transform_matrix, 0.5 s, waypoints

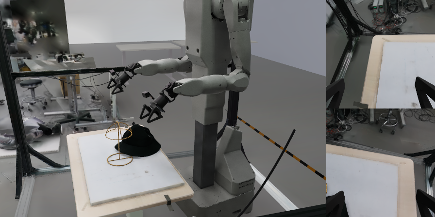R 589 -288 373, 78 -9 -63, 0 -99 15, 89. L 594 294 374, 79 9 -61, -1 -99 -16, 89. Base. Camera 1145 1571 937, -43 -84 -34, -89 45 0
right matrix: 0.632 -0.001 0.775 0.589 0.113 -0.989 -0.093 -0.288 0.767 0.146 -0.625 0.373; gripper: 0.089
left matrix: 0.615 -0.010 0.788 0.594 -0.135 -0.987 0.093 0.294 0.777 -0.163 -0.608 0.374; gripper: 0.089
base: 0.000 0.000 0.000

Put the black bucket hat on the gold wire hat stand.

right matrix: 0.631 0.000 0.775 0.590 0.113 -0.989 -0.092 -0.288 0.767 0.146 -0.625 0.374
left matrix: 0.616 -0.010 0.788 0.594 -0.135 -0.986 0.093 0.294 0.777 -0.164 -0.609 0.374
base: 0.018 0.000 0.042
